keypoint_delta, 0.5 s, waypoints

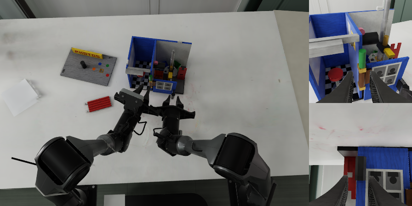R 78 892 342, 12 50 86, -99 -2 15, 25. L -28 815 353, 36 25 90, 93 1 -38, 20. Camera 957, 1 94 35, 100 -1 0

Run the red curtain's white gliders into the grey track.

R497494487499501499499502498 L500500500496500502504500498
